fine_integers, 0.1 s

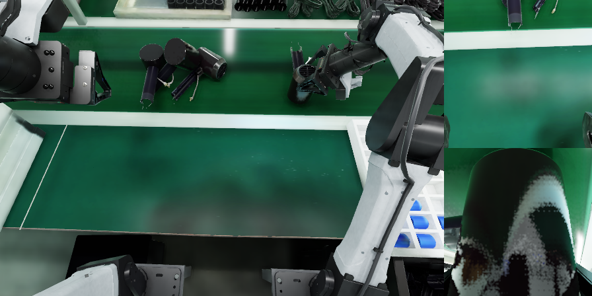R 523 -209 95, 28 57 -78, -93 35 -8, 74. L 278 245 313, 45 -1 -89, -1 -100 0, 98. Camera 55 5 571, 45 3 -89, 3 -100 -1
52323,-20944,9529,-14582,20433,4240,7394,27834,24469,31333,30492,-165,7286,9820

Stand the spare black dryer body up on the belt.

51527,-20819,7975,-14154,20763,5122,3340,27841,24469,31342,30490,-169,7294,9820
